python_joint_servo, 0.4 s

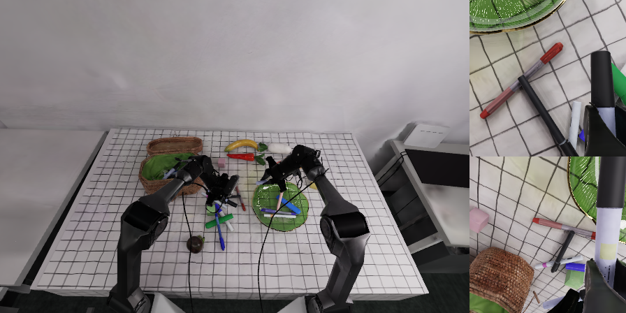R joints 8 112 -97 28 70 67, 411 -132 153, 10 45 -89, -89 -37 -28, 14. L joints -24 119 -98 -25 70 97, 355 29 97, -12 -39 -92, -91 41 -6, 15. Camera -65 10 894, 63 -2 -78, 1 -100 3
right.servo_j([0.145, 1.958, -1.690, 0.484, 1.219, 1.163])
right.gripper.move(0.014)
left.servo_j([-0.410, 2.076, -1.709, -0.439, 1.226, 1.701])
left.gripper.move(0.015)

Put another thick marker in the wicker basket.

right.servo_j([0.188, 1.917, -1.659, 0.514, 1.144, 1.063])
right.gripper.move(0.000)
left.servo_j([-0.352, 1.986, -1.675, -0.422, 1.221, 1.667])
left.gripper.move(0.000)
